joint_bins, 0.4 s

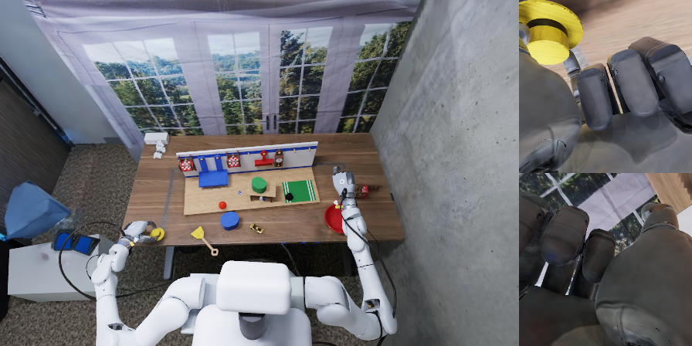R joints -77 -44 13 -122 -80 -3 7, 575 -395 263, 72 -38 -58, -65 -8 -76, 42, tips -59 -132 244, -56 -183 245, -21 -128 155, -1 -126 152, 16 -134 143. L joints 101 39 -41 -93 31 -31 -20, 353 508 54, 6 -20 -98, 93 37 -1, 37, tips -74 150 217, -74 197 217, -33 154 119, -11 157 116, 4 170 108. Camera -157 -15 1381, 55 0 -83, 1 -100 0

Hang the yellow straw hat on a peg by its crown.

128 128 128 128 128 128 128 117 128 128 128 128 128 128 128 128 128 128 128 128 128 128 128 131 128 125 102 148 126 141 0 128 128 128 128 128 128 128 128 128 128 128 128 128 128 128
